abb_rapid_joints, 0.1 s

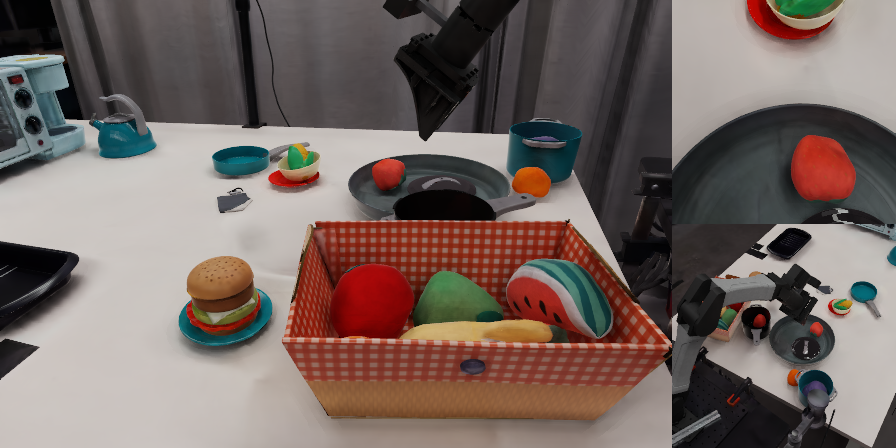R joints -11 122 97 -30 -3 -5, 503 -93 131, 58 -6 -81, -9 -100 1, 52. Camera 379 531 318, 37 -80 -48, -92 -39 -5
MoveAbsJ [-11.0,121.6,96.9,-30.1,-2.9,-5.4], vmax, fine, tool0;
g_MoveTo 52.2;

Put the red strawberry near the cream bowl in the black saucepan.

MoveAbsJ [-12.5,124.3,99.0,-30.2,-4.7,-6.7], vmax, fine, tool0;
g_MoveTo 51.7;
